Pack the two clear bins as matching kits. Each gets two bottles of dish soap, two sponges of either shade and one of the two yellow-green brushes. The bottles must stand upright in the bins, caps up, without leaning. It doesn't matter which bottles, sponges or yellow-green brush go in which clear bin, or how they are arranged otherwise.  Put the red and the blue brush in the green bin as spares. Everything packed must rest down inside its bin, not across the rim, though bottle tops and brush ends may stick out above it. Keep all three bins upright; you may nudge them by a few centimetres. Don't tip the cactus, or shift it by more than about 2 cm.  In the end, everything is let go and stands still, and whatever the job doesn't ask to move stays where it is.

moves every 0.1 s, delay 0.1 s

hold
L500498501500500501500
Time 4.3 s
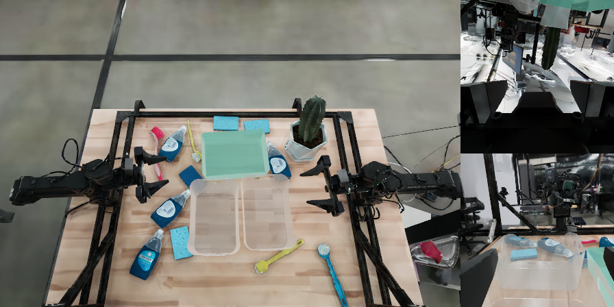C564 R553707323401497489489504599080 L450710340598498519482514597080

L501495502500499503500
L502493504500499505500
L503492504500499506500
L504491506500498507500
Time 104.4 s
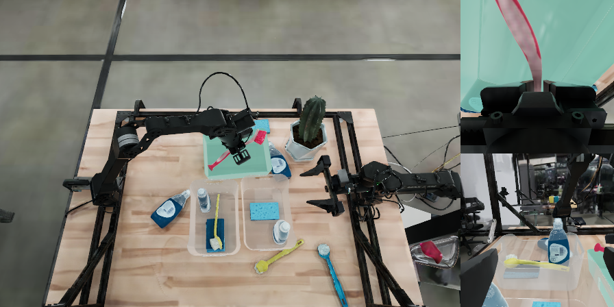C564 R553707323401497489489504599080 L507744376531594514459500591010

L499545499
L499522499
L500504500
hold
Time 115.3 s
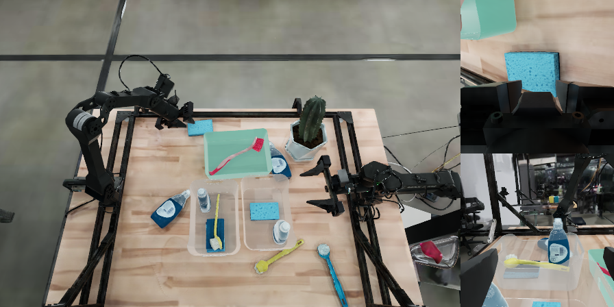C564 R553707323401497489489504599080 L458751406562579501421562500047

L500500500500500500508
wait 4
L501499501501501500500
L502499501503504501500
L503497500506508501500
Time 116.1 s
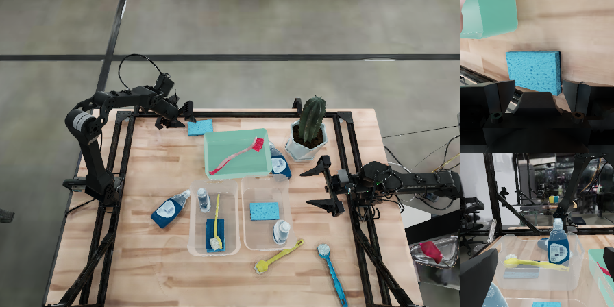C564 R553707323401497489489504599080 L458751406561579501421561500060

L503497500510512503500
L504495501513515503500
L506493501515518504500
L506493501517521505500
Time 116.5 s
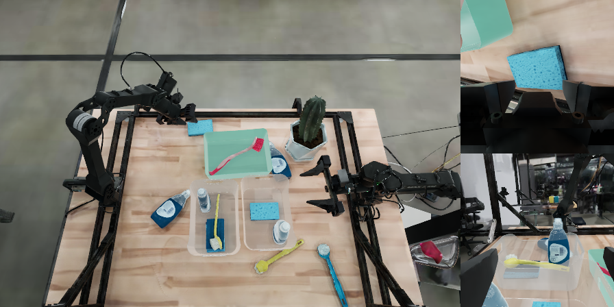C564 R553707323401497489489504599080 L460749406559581501421557524060

L507492501518523505500
L507491500519525505500
L508490500520526505500
L507490500519526506500
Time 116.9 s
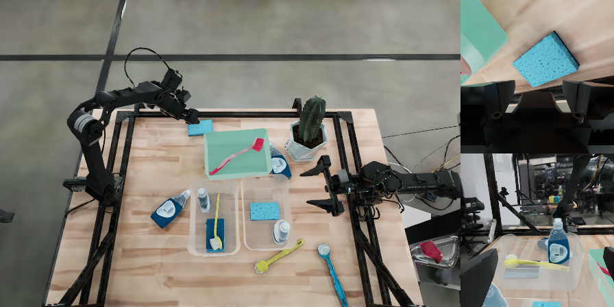C564 R553707323401497489489504599080 L463746407555584503433542561060

L507490500519526506500
L507490500518525506500
L506491499516523506500
L505490499514521505500
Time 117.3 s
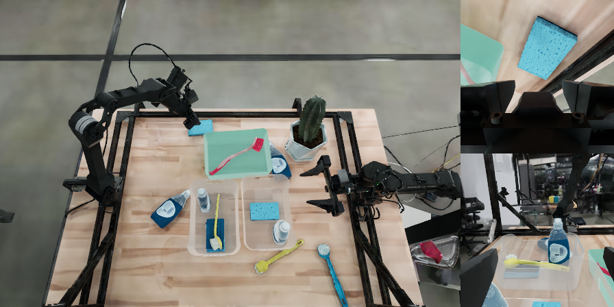C564 R553707323401497489489504599080 L466742407550586505458519589060

L504492499512519504500
L504493500510515503500
L503495500508511503500
L501497499505507502500
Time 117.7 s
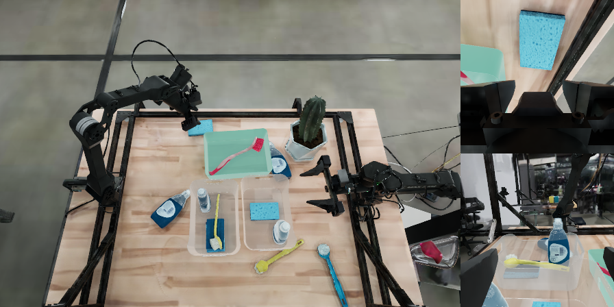C564 R553707323401497489489504599080 L468739407547588507480503598060

L500500499502503501500
hold
hold
hold
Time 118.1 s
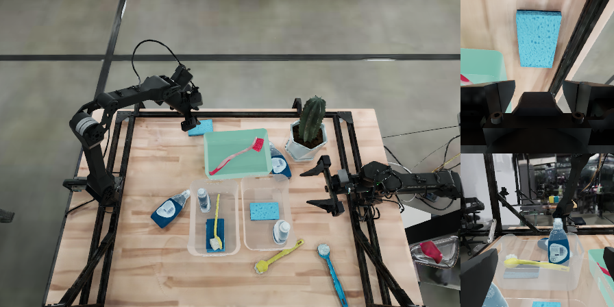C564 R553707323401497489489504599080 L468738407547588508484500599060

hold
L500506501500500500520
L501512500500500500520
L500515502500500500512
L501515502
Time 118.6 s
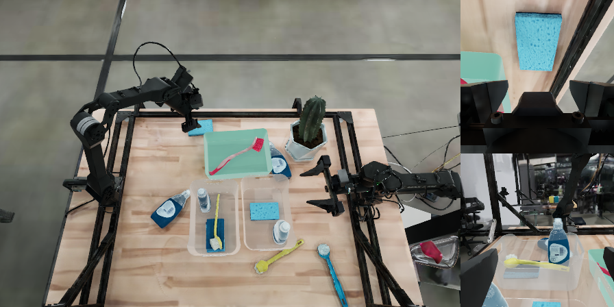C564 R553707323401497489489504599080 L468741407547588508484500599079

L501515501
L501512500
L501511500
L500511501
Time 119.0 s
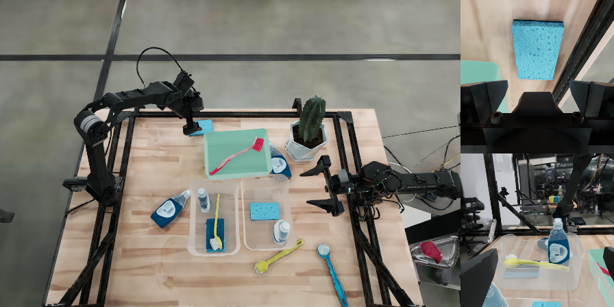C564 R553707323401497489489504599080 L468746407547588508484500599079

L500511501
L500510500
L500509500
L499509500
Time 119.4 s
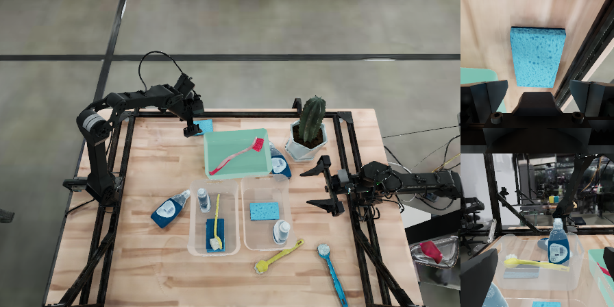C564 R553707323401497489489504599080 L468751407546588508484500599079

L499508500
L500507500
L501503500
L501502500
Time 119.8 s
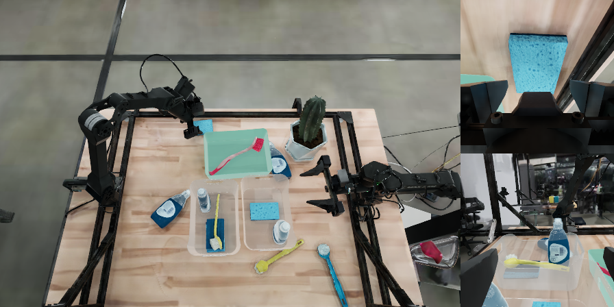C564 R553707323401497489489504599080 L468753407546588508484500599079

L500505500
L500505500
L499505500
L500505500
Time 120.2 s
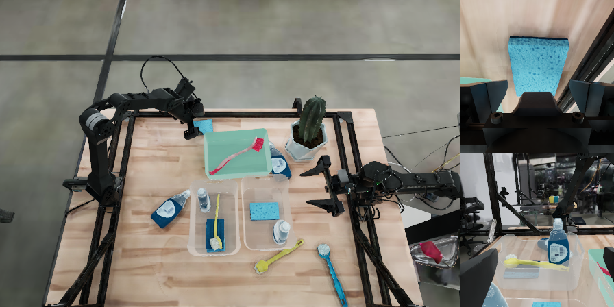C564 R553707323401497489489504599080 L468755407547588508484500599079

L500506500
L499506500
L500503500
L500503501
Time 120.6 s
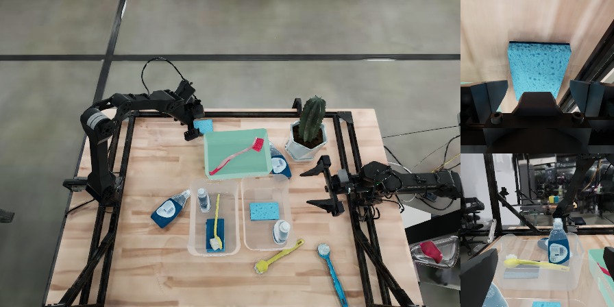C564 R553707323401497489489504599080 L468757407546588508484500599079

L500504500
L499505499
L500504499
L500502500500500500460
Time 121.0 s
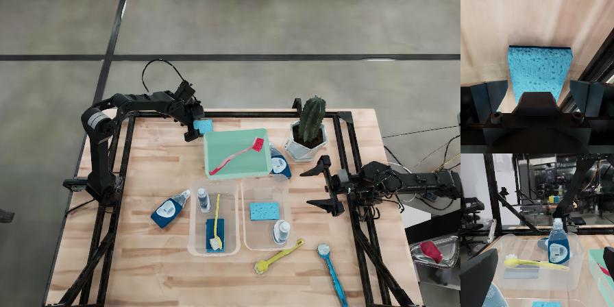C564 R553707323401497489489504599080 L468758407546588508484500599079

L500501501500500500460
L500501500500500500460
L500501500500500500460
L500500500500500500460
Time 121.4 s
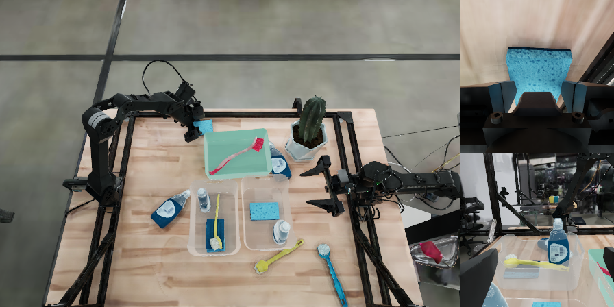C564 R553707323401497489489504599080 L468759406547588508484500599054

L500499500500500500460
L501492501
L502476502
L502455502
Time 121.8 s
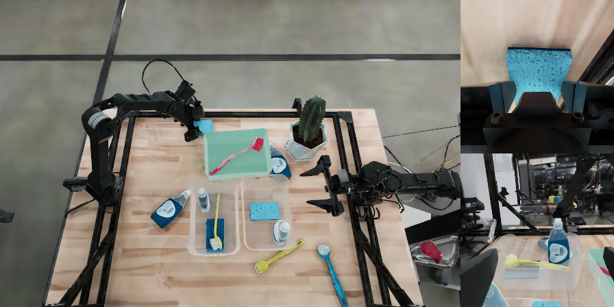C564 R553707323401497489489504599080 L468757407546588507484500599054

L500442501
L497445498
L497462496
L499483498
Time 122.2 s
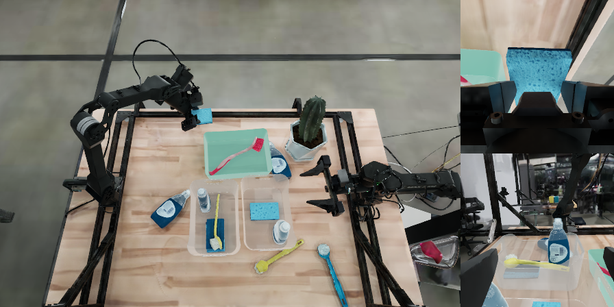C564 R553707323401497489489504599080 L468739407547588508484500599054

L500496499
hold
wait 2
L504500498
L515499491500501501490
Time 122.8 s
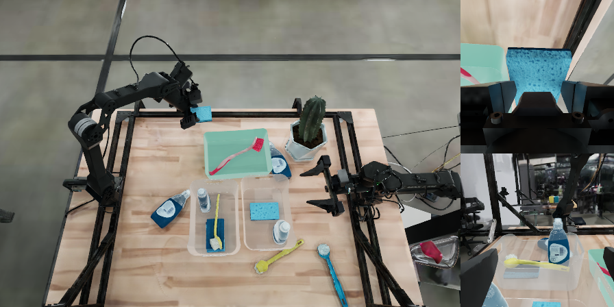C564 R553707323401497489489504599080 L468734407547588508485500599054

L532496482499502501490
L547494471499503501490
L557492459499503501490
L563491446500503501490
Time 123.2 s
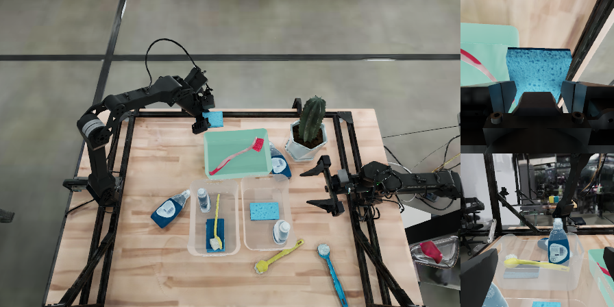C564 R553707323401497489489504599080 L479733400546589506487500599053

L566491434500503501490
L564491424500503500490
L559491416500504499490
L551492410499504498490
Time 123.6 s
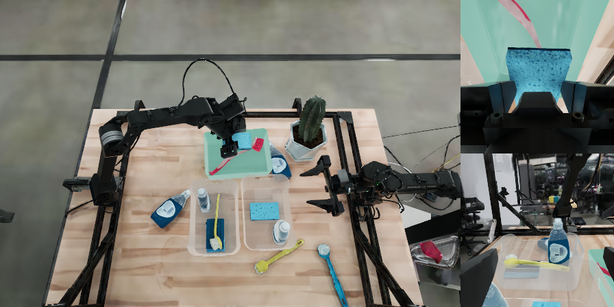C564 R553707323401497489489504599080 L508730371544590504492499600053

L541492410499503498490
L530494416500502498490
L521494428500502498490
L513496444
